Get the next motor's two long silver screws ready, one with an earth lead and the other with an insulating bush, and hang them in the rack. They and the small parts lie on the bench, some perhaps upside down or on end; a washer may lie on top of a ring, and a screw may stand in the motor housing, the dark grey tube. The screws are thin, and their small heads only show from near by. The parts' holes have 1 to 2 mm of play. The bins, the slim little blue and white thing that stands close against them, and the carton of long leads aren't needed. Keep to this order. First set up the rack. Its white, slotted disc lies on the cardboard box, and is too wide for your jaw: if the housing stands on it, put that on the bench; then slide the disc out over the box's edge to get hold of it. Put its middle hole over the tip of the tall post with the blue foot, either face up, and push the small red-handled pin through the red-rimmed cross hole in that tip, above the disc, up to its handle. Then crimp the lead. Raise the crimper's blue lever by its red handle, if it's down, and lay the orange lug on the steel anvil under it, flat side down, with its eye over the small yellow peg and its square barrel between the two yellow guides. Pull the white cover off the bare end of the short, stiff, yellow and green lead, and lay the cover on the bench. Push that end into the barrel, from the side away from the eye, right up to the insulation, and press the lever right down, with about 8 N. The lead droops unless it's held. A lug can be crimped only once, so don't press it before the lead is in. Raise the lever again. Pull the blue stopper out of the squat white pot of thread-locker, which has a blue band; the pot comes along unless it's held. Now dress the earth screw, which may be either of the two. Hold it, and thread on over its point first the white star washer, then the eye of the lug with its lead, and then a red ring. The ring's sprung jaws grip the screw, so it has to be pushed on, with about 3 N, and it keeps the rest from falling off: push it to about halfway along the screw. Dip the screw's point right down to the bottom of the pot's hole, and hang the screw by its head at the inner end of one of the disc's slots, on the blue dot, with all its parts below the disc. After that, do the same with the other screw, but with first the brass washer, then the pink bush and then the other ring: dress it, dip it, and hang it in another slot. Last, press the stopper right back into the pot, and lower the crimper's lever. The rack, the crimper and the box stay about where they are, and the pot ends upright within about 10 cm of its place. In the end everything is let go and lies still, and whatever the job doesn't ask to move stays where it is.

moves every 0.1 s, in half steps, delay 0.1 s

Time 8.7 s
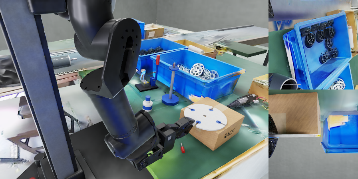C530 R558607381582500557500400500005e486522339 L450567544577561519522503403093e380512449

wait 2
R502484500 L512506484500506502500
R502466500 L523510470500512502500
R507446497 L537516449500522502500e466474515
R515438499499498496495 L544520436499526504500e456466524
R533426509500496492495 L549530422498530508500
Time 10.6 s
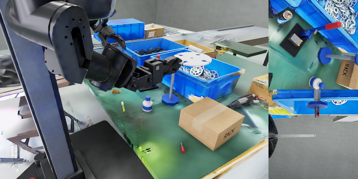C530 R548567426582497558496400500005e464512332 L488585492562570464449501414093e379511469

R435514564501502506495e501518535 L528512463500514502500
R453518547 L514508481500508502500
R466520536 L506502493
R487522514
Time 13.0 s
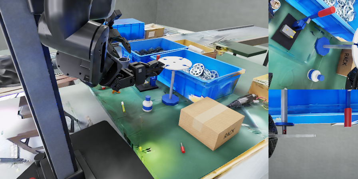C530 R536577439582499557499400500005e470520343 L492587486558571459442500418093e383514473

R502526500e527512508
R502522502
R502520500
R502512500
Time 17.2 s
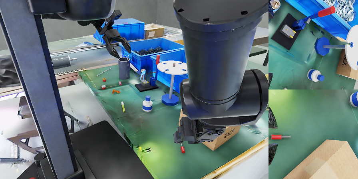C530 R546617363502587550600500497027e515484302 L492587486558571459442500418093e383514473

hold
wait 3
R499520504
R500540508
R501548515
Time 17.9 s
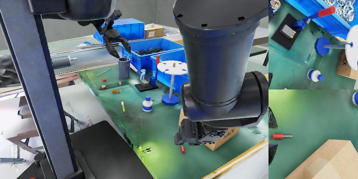C530 R546619363501587549600500498027e515486303 L492587486558571459442500418093e383514473

R505546517
R505532513
R504520509
R503508505
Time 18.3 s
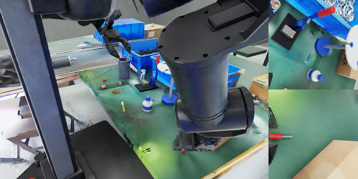C530 R546627365501587549600500497027e512495307 L492587486558571459442500418093e383514473

R499504504
R499500504502500500473
R499500504502500500473
R500500502500500500481
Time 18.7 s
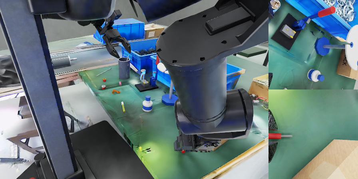C530 R546628365501587550600500497020e512496308 L492587486558571459442500418093e383514473

R500500502500500500491
R500500502500500500491
R500500500500500500491
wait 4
R499478504
R501456506502498498491
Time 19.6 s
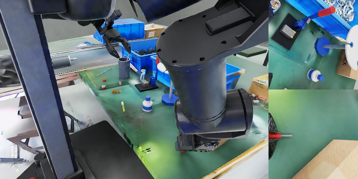C530 R546627366501587550600500497010e512495308 L492587486558571459442500418093e383514473

R505436517508492500490
R504430527512488502491
R510418551516480501491
R511412564520474500491
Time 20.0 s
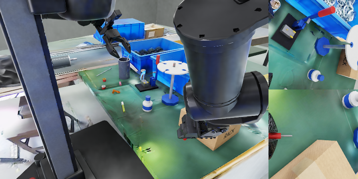C530 R547617370499584554600501501010e515488304 L492587486558571459442500418093e383514473

R516406579525466499491
R519408584525462499491
R529410598524456495491e525518519
R531414605524452491491e522536531
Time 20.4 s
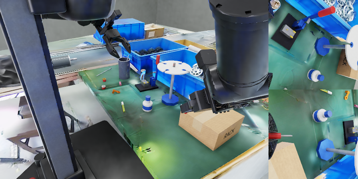C530 R549597387481573566596499529010e523484306 L492587486558571459442500418093e383514473

R533418613523450488491
R535426614519446486491
R537430618516442481491
R536438620511442476491
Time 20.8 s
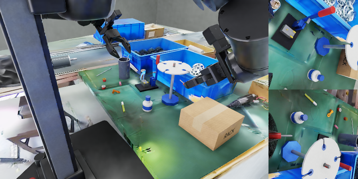C530 R553582407460566563577487562010e530494316 L492587486558571459442500418093e383514473

R536450620506442473490
R534460620502442470490
R532476611498448469490
R530486602496454471490
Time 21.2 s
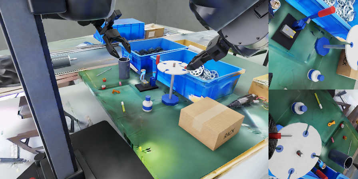C530 R557575426450572547546476586010e540503335 L492587486558571459442500418093e383514473

R519504575495466476490
R512512558496476481490
R498524528496486489490
R488524518499494496490
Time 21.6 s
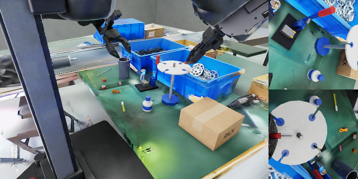C530 R561576443454583531517473595010e547505356 L492587486558571459442500418093e383514473

R485520505
R483510503
R488506499
R495504497
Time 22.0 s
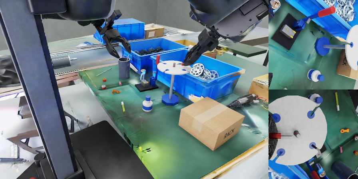C530 R558579445454584530515473595010e547506358 L492587486558571459442500418093e383514473

R498502498
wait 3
R498502498
R498502498498498500490
R498502500
hold
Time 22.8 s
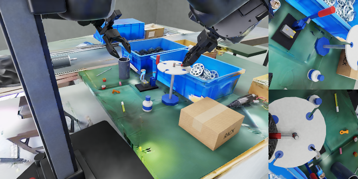C530 R558579444454584529514474596010e546506358 L492587486558571459442500418093e383514473

hold
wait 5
R498500500502500500509
R496500501
R494500501
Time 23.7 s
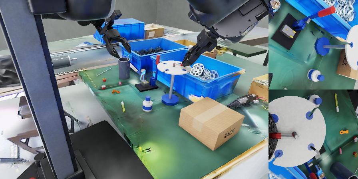C530 R557579445454584529514474596011e546506358 L492587486558571459442500418093e383514473

R494500501
R494502499
R494500499
hold
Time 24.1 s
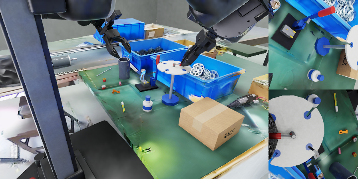C530 R556579445454584529513474596011e546507358 L492587486558571459442500418093e383514473

hold
hold
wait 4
R494502501
R487502501
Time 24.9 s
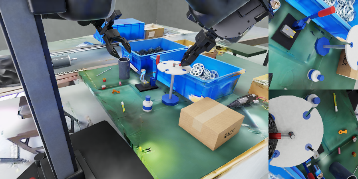C530 R556579445454584530514474595011e546507357 L492587486558571459442500418093e383514473

R481502502
R481500502
R485500501
R490502500
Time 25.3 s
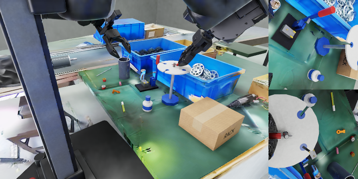C530 R553579445454584530514474595011e544508356 L492587486558571459442500418093e383514473

R496502501
hold
R498500500498500500514
hold
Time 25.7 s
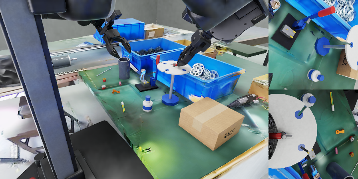C530 R552579445454584530514474595012e544508355 L492587486558571459442500418093e383514473

hold
R500502500500500500495
R500502500500500500495
R498500500500500500495
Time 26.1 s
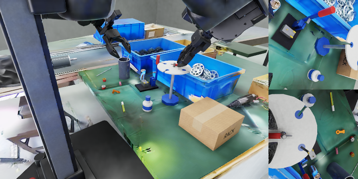C530 R552579445454584530514474596022e544508355 L492587486558571459442500418093e383514473

hold
hold
hold
R502500500500500500504
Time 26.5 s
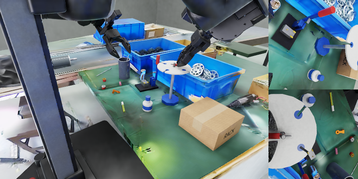C530 R551579445454584529514474596018e544508355 L492587486558571459442500418093e383514473

hold
hold
hold
hold
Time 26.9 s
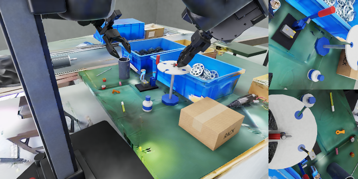C530 R552579445454584529514474596021e544508355 L492587486558571459442500418093e383514473

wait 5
R503484496 L496496499490496498495
R505466495 L492492500478492495495
R494456499499502506500 L484490507464486495486
R477456503496502509500 L480488510453484492488
R440474514493504513500 L479486514445480490478
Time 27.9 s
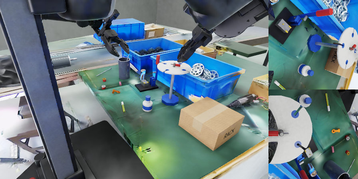C530 R550573445452583529515475596021e544507354 L490584485562559449446485417084e383514472

R413490523490504516500 L476484515441476490483
R386514527488502518506 L474484515439476489476
R379530532487502516506e475526521 L474484515437476491483
R377550529483502511507e472526527 L476484515437476491477
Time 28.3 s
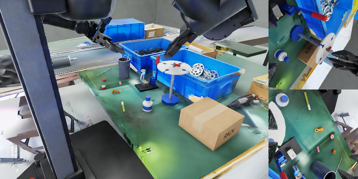C530 R534572451444579525521484597024e540511356 L485580486574529439456453423059e387517470

R384558529485500505505 L477484514437478489484
R386566529485496501505 L477484514439478489480
R388572526486496497500 L479484512438478491486
R395580525489496494500 L481486510446480493491e509502508
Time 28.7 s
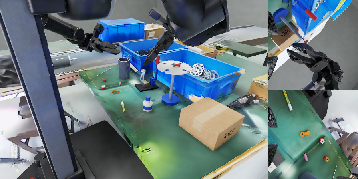C530 R512584457443580516521495598030e534517363 L480575489584496446461426445036e392520469

R399586522490496490500 L484488509453482492500e501500513
R408590518490494488500 L483496503464490495500
R413590516492494488500 L488498499474494497500
R430586514494496489500 L496498501486496497500
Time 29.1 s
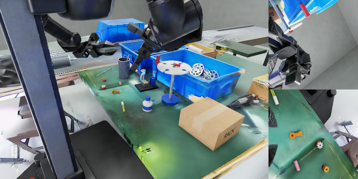C530 R495599462448585510518499598031e525521372 L477573490588478458462415464030e393521470

R439580510496496489500
R458562505498496491500 Le489492512
R467548501497496493500 Le487490516
R486526499 L497504493
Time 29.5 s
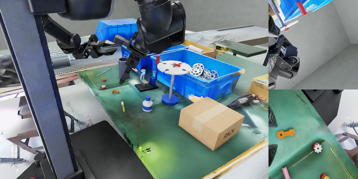C530 R483615465456589507515500599031e517523381 L477572491589474462461414468030e394521471

R494508499e507496506
Re510496500
R505502497
R503502496
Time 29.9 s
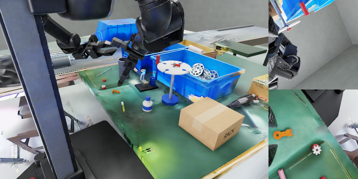C530 R481617465456590506514500599031e517523383 L477572491588474461461414468030e393520472

R503502496
hold
hold
hold
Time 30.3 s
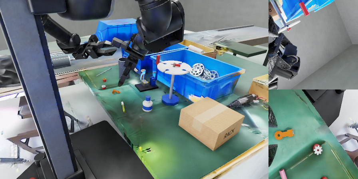C530 R482617465457590506514500599031e517523383 L477572491588474461461414468030e393520473

hold
R494518501
R489538502
R484546501
R485546501
R493532503
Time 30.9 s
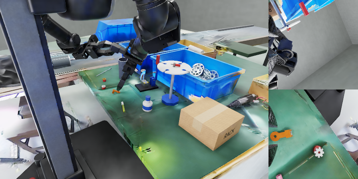C530 R480624465457590506515500599031e515523386 L477572491589474461461414468030e393520473

R500520502
R501506504e510494512
R499500504e511494506
R505500503500498498469
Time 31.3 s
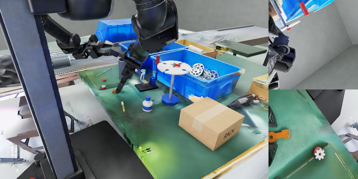C530 R478628465456590506515501599031e514522389 L477572491589474461461414468030e393520473

R505500503500500500469
R504498503500500500478
R504498503500500498481
R502498502500500500481
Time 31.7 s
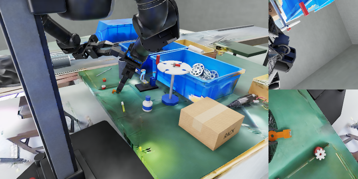C530 R479628465456590506514501599020e514522389 L477572491589474461461414468030e393520473

R500500500500500500481
hold
hold
hold
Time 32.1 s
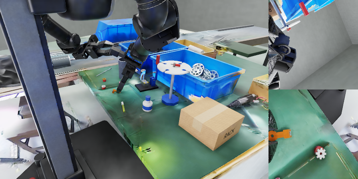C530 R479628465457590506515500599020e515522389 L477572491589474461461414468030e393520473

hold
R502484498
R504468499500502502490
R502450498500508510490
R498438498498514518490
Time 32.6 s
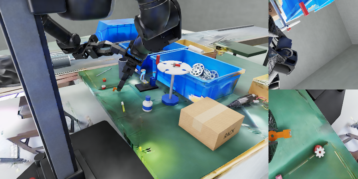C530 R480623465456589506516501599020e516522386 L477572491589474461461414468030e393520473

R493426496496526528490 Le492494511
R486418497495534536490 Le491492512
R486414497493540543490e508504442 L497504495
R490410500490544547490e502504441
